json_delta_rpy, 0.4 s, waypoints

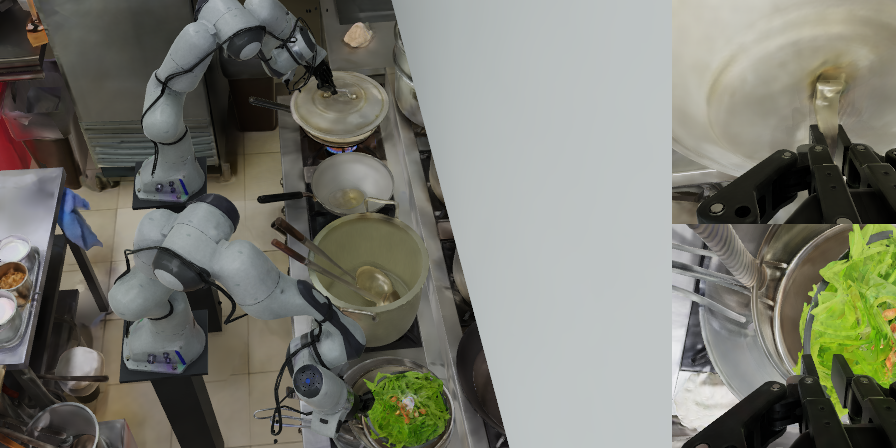R 466 -585 209, 36 12 -92, 89 25 38, 17. L 531 613 217, 49 -10 -86, 20 98 0, 11. Camera 321 -1318 1968, 7 61 -79, 99 -11 0

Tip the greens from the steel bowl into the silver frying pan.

{"right": {"position": {"x": 18.7, "y": 3.0, "z": -45.2}, "rotation": {"roll": -0.7, "pitch": 0.5, "yaw": -0.6}, "grip": 0.21}, "left": {"position": {"x": -0.4, "y": 0.4, "z": -25.9}, "rotation": {"roll": 0.5, "pitch": 0.5, "yaw": -0.5}, "grip": 0.00}}
